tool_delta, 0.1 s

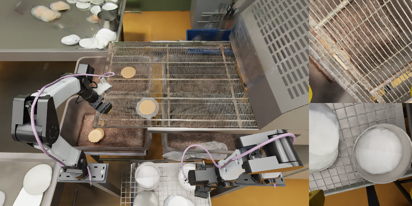R 178 945 146, -24 97 5, 16 -1 99, 83. L -282 776 475, 15 97 17, 79 -1 -62, 94. Camera 845, -2 85 52, 100 2 0

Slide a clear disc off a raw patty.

R516499473501504500511 L546550506503499496501
